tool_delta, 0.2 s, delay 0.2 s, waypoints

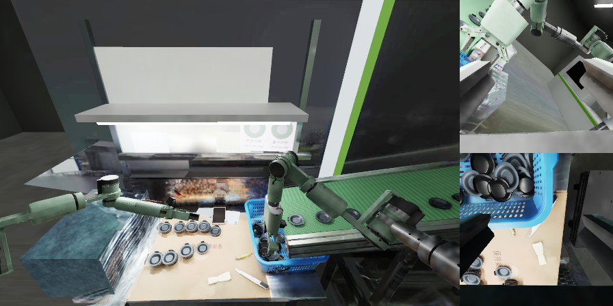R 150 628 494, 0 100 0, 1 0 -100, 75. L -116 463 456, 97 -1 -24, -18 -71 -68, 75. Base. Camera 843, 0 44 90, 100 0 0

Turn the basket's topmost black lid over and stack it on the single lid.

R500500500499499499500 L501501500500499499500 B520500500
